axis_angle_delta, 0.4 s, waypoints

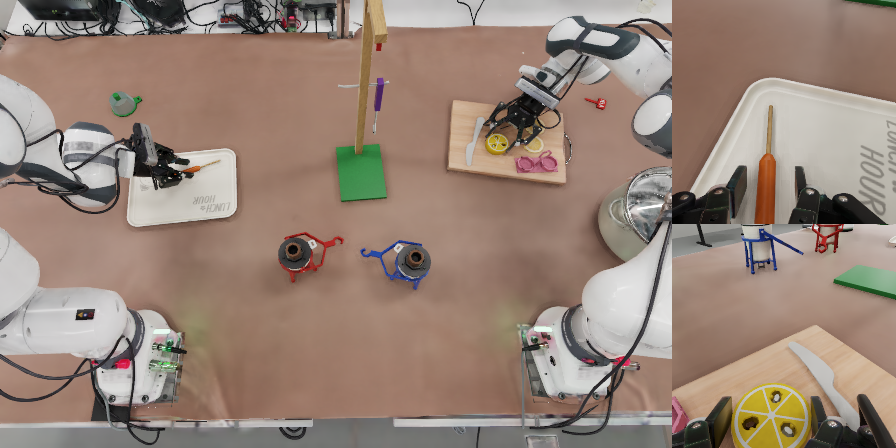R 538 -437 39, -61 59 -53, 70 72 0, 65. L 464 461 34, 26 -66 -71, -93 -37 0, 40. Camera -92 24 1045, 36 1 -93, 0 -100 -1

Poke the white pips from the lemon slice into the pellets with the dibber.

right position: 0.0 0.0 -0.1; rotation: 0.60 0.17 0.78 0.4; gripper: 2.4
left position: 0.6 0.0 -1.1; rotation: 0.61 -0.63 0.48 0.5; gripper: 4.0
